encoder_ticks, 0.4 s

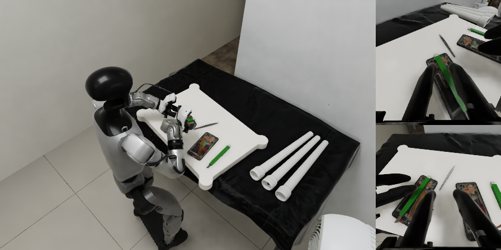R joints -34 -18 37 -23 79 51 -74, 314 -1 123, 79 20 -58, 24 -97 0, 31. L joints -15 44 -19 -15 -40 37 -12, 332 94 97, 68 -55 -48, -62 -78 2, 22. Camera -189 -674 1015, 40 55 -73, 81 -59 0
1660,1847,2473,1784,2948,2626,1208,31,1879,2544,1837,1880,1590,2465,1908,22

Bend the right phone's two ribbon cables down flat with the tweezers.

1626,1915,2485,1916,2861,2561,1209,31,1895,2582,1836,1908,1609,2403,1827,21
